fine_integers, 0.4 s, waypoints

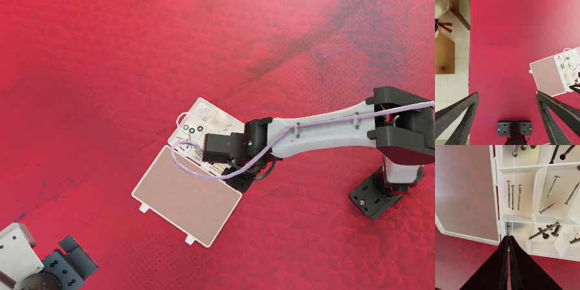R 231 -22 42, -4 17 -99, 31 -94 -17, 2. L 277 353 299, 44 -1 -90, 1 -100 2, 90. Camera 125 126 923, 23 -18 -96, -62 -79 0
23139,-2174,4179,-29332,-4689,137,204,27722,35279,29864,30478,209,7073,8960

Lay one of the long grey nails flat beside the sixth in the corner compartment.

23171,-2105,2107,-29560,-4820,558,0,27715,35279,29872,30479,207,7074,8960
